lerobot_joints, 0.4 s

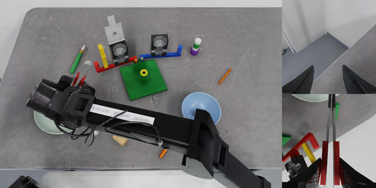R joints 70 136 126 -42 46 -100, 317 197 174, 82 12 -56, 21 85 48, 23. L joints 48 38 42 -35 4 -1, 184 492 227, 58 60 -55, 72 -69 -1, 38. Camera -9 14 713, 46 -1 -89, -1 -100 0
{"right_j1.pos": 69.6, "right_j2.pos": 135.7, "right_j3.pos": 125.6, "right_j4.pos": -42.0, "right_j5.pos": 45.8, "right_j6.pos": -100.1, "right_grip.pos": 28, "left_j1.pos": 47.9, "left_j2.pos": 38.2, "left_j3.pos": 41.5, "left_j4.pos": -35.5, "left_j5.pos": 4.0, "left_j6.pos": -0.5, "left_grip.pos": 45}

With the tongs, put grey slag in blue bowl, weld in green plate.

{"right_j1.pos": 66.4, "right_j2.pos": 127.7, "right_j3.pos": 120.1, "right_j4.pos": -51.9, "right_j5.pos": 40.7, "right_j6.pos": -92.6, "right_grip.pos": 0, "left_j1.pos": 41.1, "left_j2.pos": 48.0, "left_j3.pos": 44.5, "left_j4.pos": -30.3, "left_j5.pos": 5.2, "left_j6.pos": 1.5, "left_grip.pos": 46}
